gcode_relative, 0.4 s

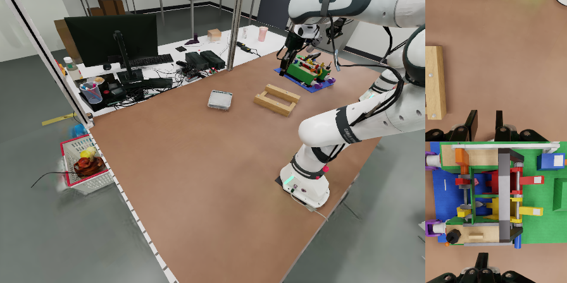R 474 -514 290, 0 0 -100, 99 -14 0, 0. L 336 348 353, 0 0 -100, -23 97 0, 24. Camera -50 1170 752, 47 -48 -74, -66 -75 7

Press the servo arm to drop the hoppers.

T1 G91 G1 X-9.0 Y1.3 Z28.6 A0.0 B0.3 C0.0 S53.1
T2 G91 G1 X-0.1 Y0.1 Z-0.3 A0.0 B0.0 C0.0 S76.6
